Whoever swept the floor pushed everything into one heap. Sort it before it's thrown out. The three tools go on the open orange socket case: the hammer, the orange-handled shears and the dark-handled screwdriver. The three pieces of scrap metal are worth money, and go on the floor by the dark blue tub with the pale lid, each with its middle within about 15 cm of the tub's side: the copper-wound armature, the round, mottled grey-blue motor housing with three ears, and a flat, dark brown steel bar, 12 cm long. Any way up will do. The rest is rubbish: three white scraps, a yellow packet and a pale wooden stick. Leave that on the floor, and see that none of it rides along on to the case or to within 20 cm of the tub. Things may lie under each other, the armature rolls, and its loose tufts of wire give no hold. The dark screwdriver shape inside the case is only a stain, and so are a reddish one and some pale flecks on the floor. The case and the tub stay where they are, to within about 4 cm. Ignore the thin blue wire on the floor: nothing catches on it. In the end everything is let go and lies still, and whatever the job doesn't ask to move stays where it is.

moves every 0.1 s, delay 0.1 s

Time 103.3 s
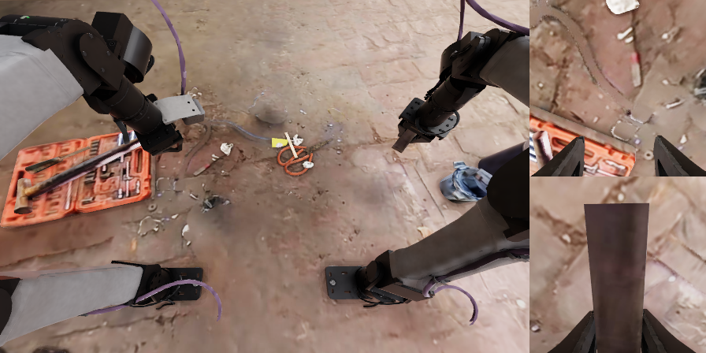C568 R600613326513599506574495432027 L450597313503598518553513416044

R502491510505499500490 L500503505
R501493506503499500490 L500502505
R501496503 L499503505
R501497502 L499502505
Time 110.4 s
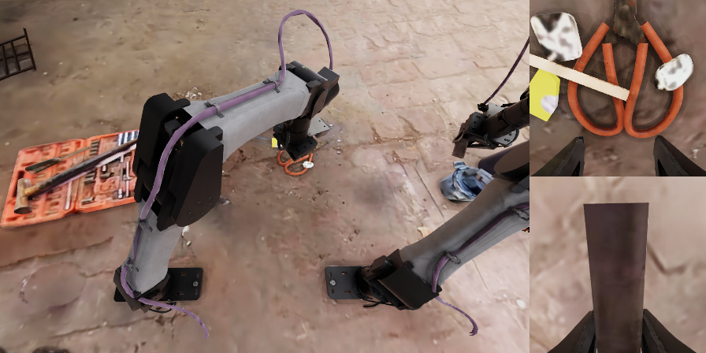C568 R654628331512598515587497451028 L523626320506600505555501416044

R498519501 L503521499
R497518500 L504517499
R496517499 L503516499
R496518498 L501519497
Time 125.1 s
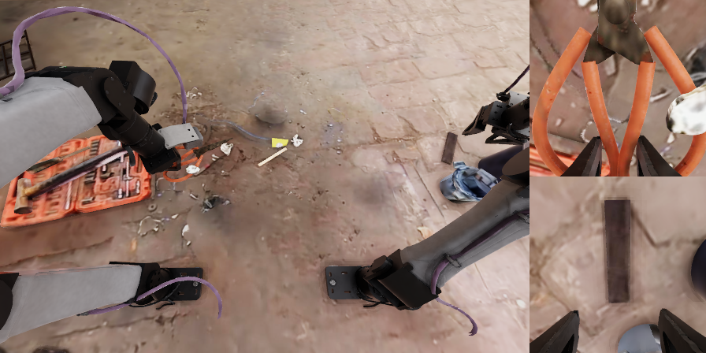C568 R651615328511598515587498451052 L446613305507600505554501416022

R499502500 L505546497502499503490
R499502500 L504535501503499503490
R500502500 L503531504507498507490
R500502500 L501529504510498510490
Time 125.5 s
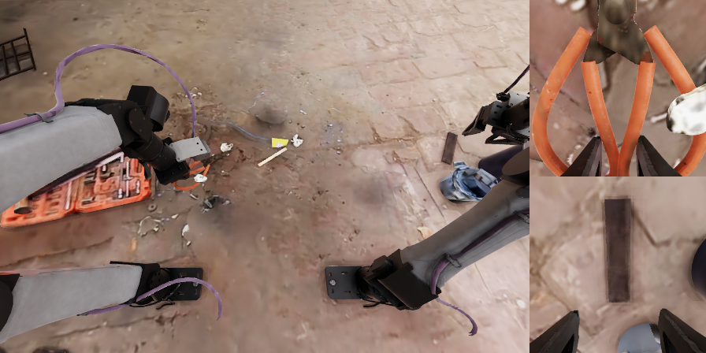C568 R651615328510598515587498451052 L448623304506599508553503415022

R500502500 L501525501509498510490
R500502500 L498513502513497512490
R500502500 L496501507519497515490
R500502500 L495495508523497518490
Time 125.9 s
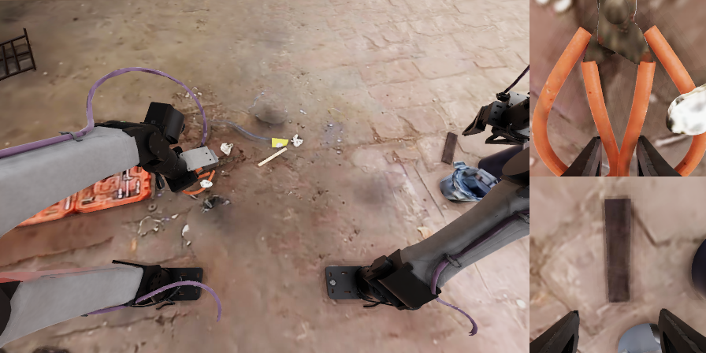C568 R651615328510598515587498451052 L449630303499599516551514415022

R500502500 L494493507524496519490
R500502500 L491493507524495520490
L490492507525494520490
L489491508526493520490
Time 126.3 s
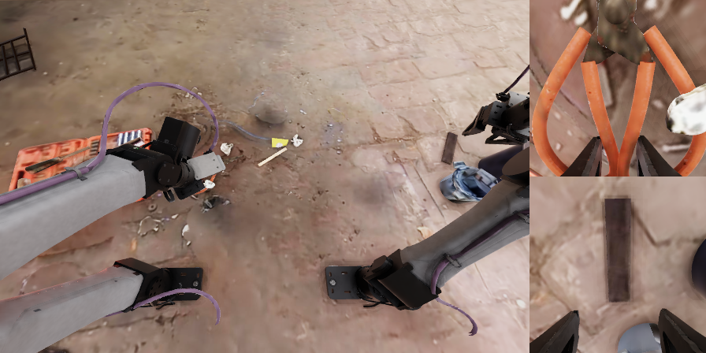C568 R651615328510598514587498451052 L451628303485592536544538419022

L489489509527493520490
L488487511529493519490
L488484511530493519490
L488485510524492514490
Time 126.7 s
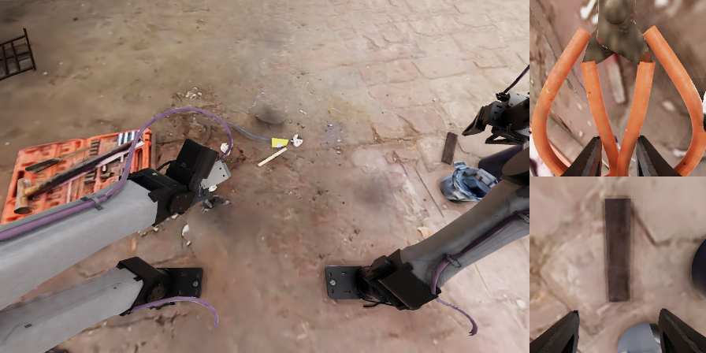C568 R651615328510598514587498451052 L451627303472580553535560428022

L489485510519492509490
L489488509514492505490
L490492506510494504490
L491495503508494504490
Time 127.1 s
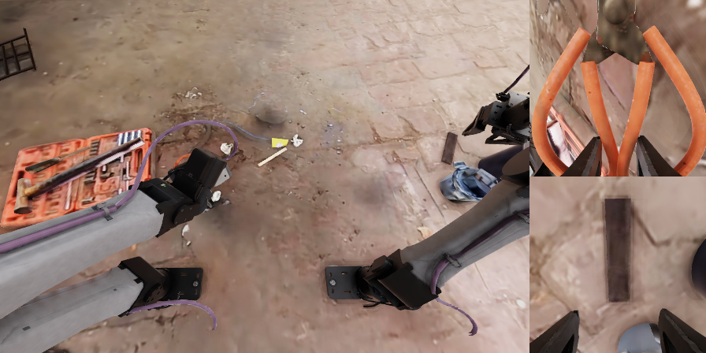C568 R651615328510598514587498451052 L451625305466571562532571437022

L491496502507495504490
L492496501507495504490
L491497501506495504490
L491497501506495504490
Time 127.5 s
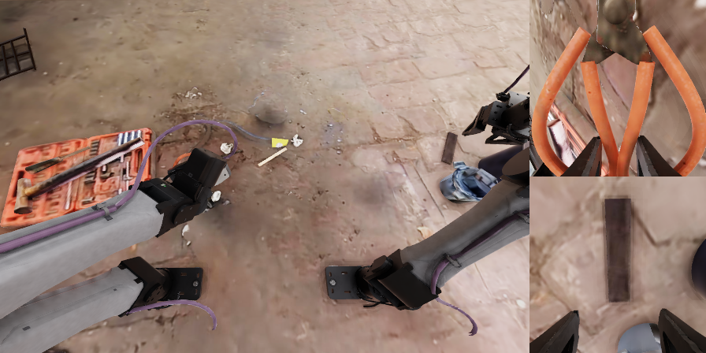C568 R651615328510598514587498451052 L451624305465570562532572438022

L491497501506495504490
L492497501506495504490
L492497501506495504490
L492497501506495503490
L492498501506495503490
L492497501506496503490
L481492499499496499490
L470487496492496494490
L461482494486496490490
L464481493482500488490
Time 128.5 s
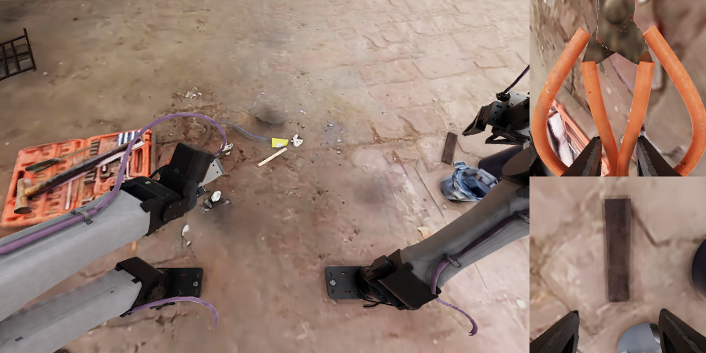C568 R651614328510598514587498451052 L444621305466574558538568437022

L468487491479504487490
L470493487477506487490
L470497484478507487490
L470499484479508487490
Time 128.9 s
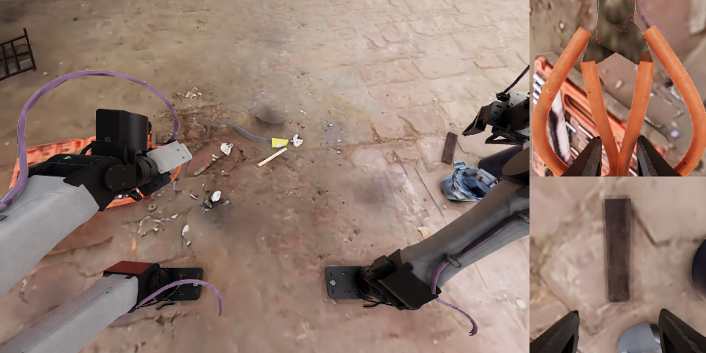C568 R651614328510598514587498451052 L430614304475586544550550430022

L470502485481508488490
L470504486483508489490
L470505487486508490490
L468506488488508491490
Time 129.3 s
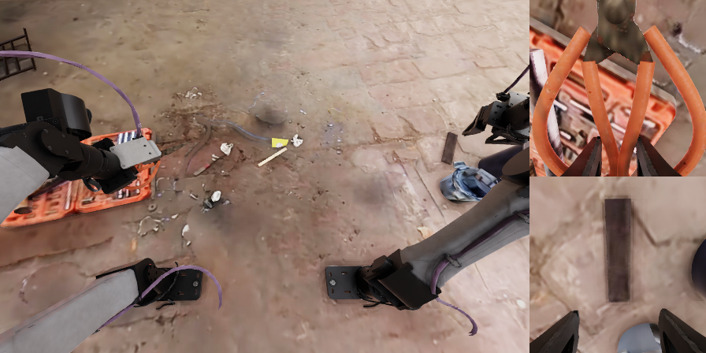C568 R651614328510598514587498451052 L416612301485595529555532423022

L467507489490507492490
L467507489490507492490
L467507490491507492490
L466507490491506492490
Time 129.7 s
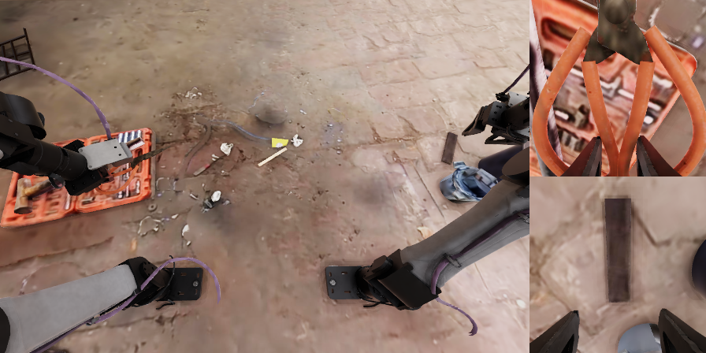C568 R651615328510598514587498451052 L403612298493598520556521420022

L467507489491506492490
L467508488490505491490
L469513487490505491490
L471517487490505490490
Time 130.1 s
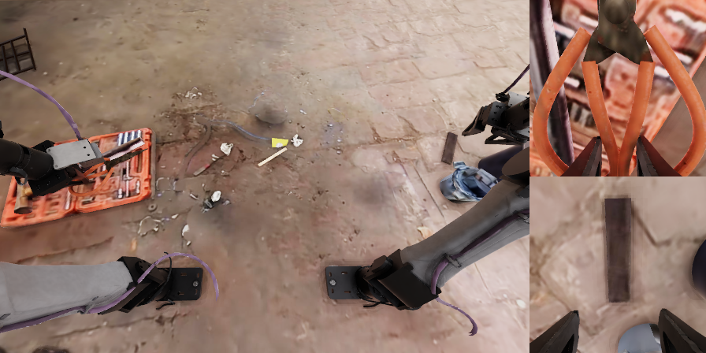C568 R651615328510598514587498451052 L388612296497599515556514418022

L486516488492504492490
L496517490493504492490
L501518491494504493490
L501521493494503493490
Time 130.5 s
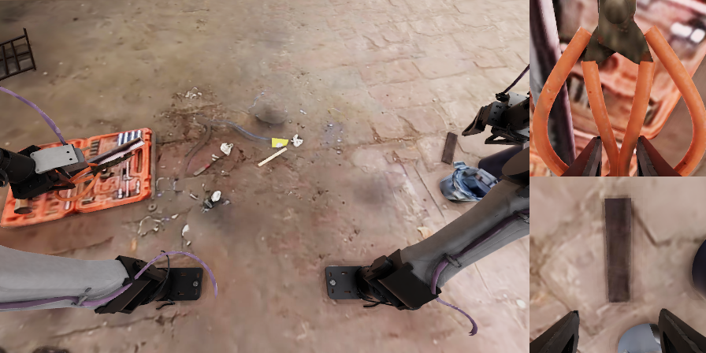C568 R651615328510598514587498451052 L379615294501600510554508416022

L500523493495501494490
L501523494496501495490
L501522496497501496490
L504520496497501496490
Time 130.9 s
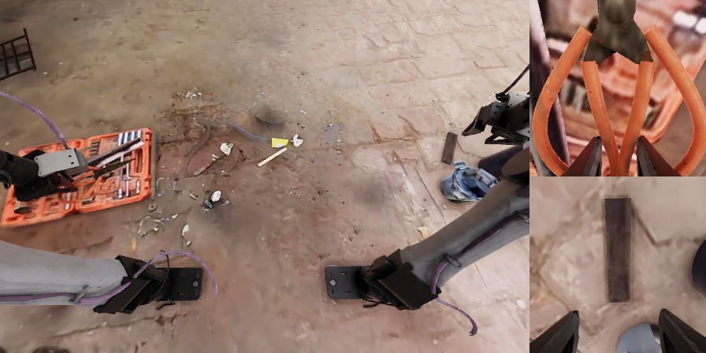C568 R651615328510598514587498451052 L377619293504600508553505416022

L506522495496500496490
L508522493496500495490
L509524492495500495490
L510525492495500495490
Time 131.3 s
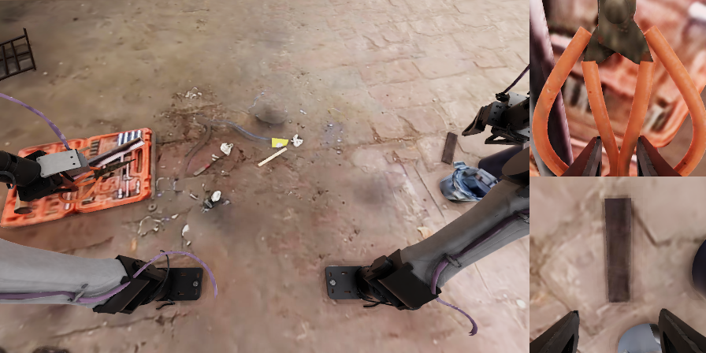C568 R651615328510598514587498451052 L376621294503600509553506415022

L510524492496500495490
L510524492496500495490
L510521492496500495490
L509519492496500495490
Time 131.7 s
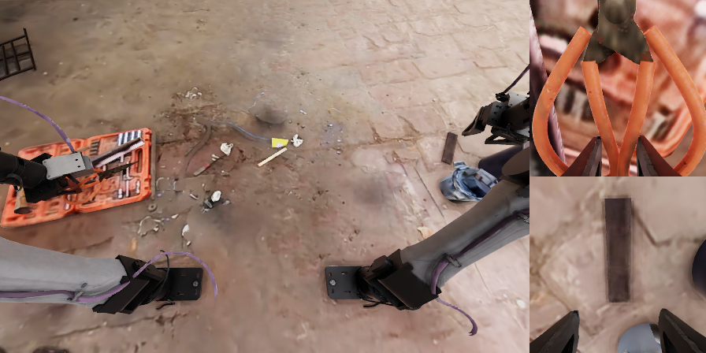C568 R651615328510598514587498451052 L376624294503600508553506415022

L510516492496500495490
L510515492495500495490
L510516492495500495490
L510515492495500495490
L510515492495500495490
L510515492495500495490
L510515492495500495490
L510515492495500495490
L510515492495500495490
L510515492496500495490
L510515492496500495490
L510515492496500495490
L510514492495500495490
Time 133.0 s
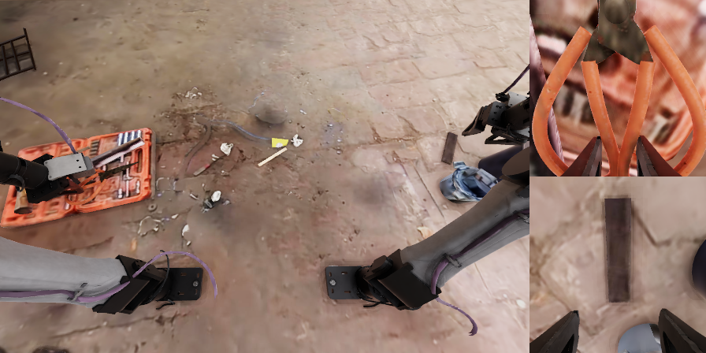C568 R651615328510598514587498451052 L376625294503600509553506415022

L510514492495500495490
L509514492495500495490
L509514492495500496490
L509514493495500496490
L509514492495500495490
L509514492495500495490
L510515490495500495490
L512515490495500496490
L514516488495500495490
L515516487495500496490
L510510491497500497490
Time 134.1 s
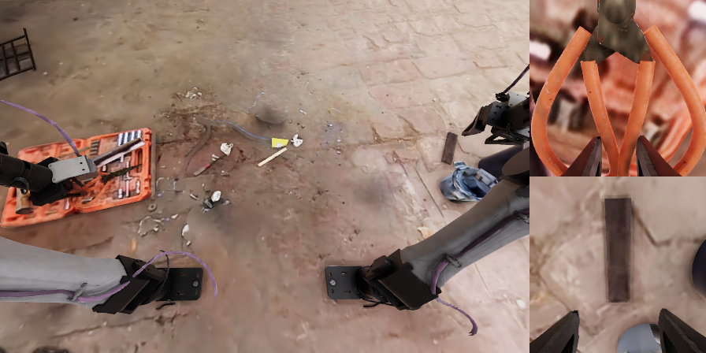C568 R651615328510598514587498451052 L379628292506600506553502415022

L502499498
L499496500
L499496501
L499496501
L499496501
L499496501
L499496501
L499496501
L499496501
L499496501
L499496501
L499496500
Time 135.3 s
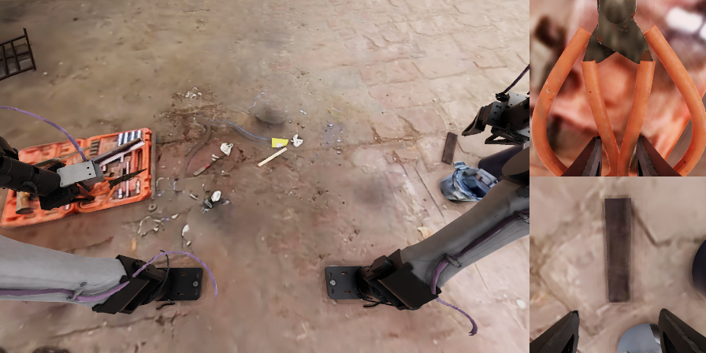C568 R651615328510598514587498451052 L380630291508600504553499415022

L499496500
L500498499
hold
hold
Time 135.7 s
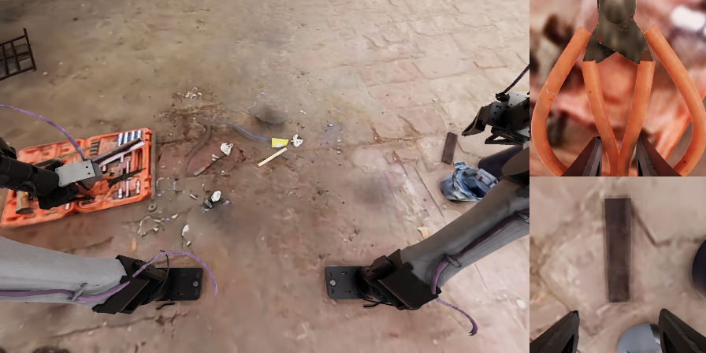C568 R651615328510598514587498451052 L380630291507600505553501415022

L501499498499500500526
L501499498499500500526
L501499498499500500522
L501501498
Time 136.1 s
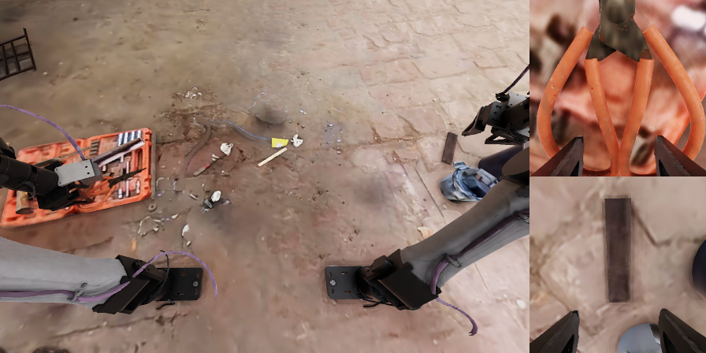C568 R651615328510598514587498451052 L380629291507600506553501415046

L501502497
L501502497
L501502497
L502502498
L502502498
L502502498
L501502497
L500491496
L499479496
L499468497
